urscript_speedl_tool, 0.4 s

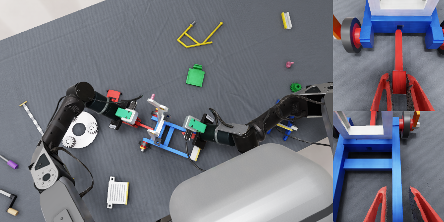R 75 872 142, -66 71 25, 36 0 93, 25. L -113 897 172, 66 71 -26, -37 0 -93, 14. Camera 923, 0 97 23, 100 0 0

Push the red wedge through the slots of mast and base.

speedl(in_tool([0.000, -0.001, 0.032, 0.00, 0.01, 0.00]), a=5) # right
rq_move(188) # right
speedl(in_tool([0.000, 0.000, 0.000, 0.00, 0.00, 0.00]), a=5) # left
rq_move(255) # left
